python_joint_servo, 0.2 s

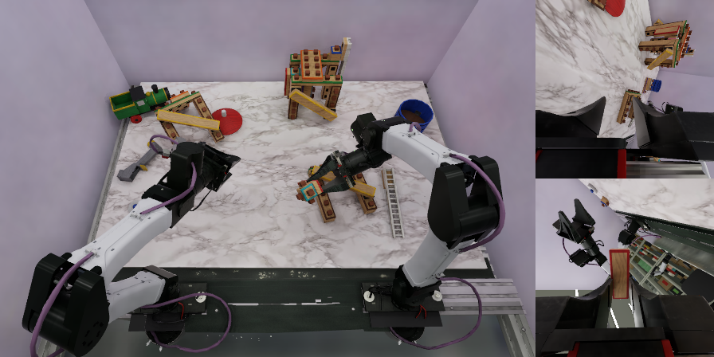R joints 14 102 73 -66 -67 48, 236 -73 190, -27 88 -40, -72 -46 -53, 31. L joints -23 67 36 -2 -2 -73, 321 146 142, 78 -29 -55, 38 -46 80, 52. Camera -107 49 848, 48 -1 -88, -1 -100 0
right.servo_j([0.252, 1.779, 1.270, -1.148, -1.168, 0.843])
right.gripper.move(0.031)
left.servo_j([-0.398, 1.169, 0.633, -0.041, -0.032, -1.274])
left.gripper.move(0.052)

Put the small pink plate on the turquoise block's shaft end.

right.gripper.move(0.000)
left.servo_j([-0.262, 1.245, 0.722, -0.243, 0.022, -1.339])
left.gripper.move(0.050)
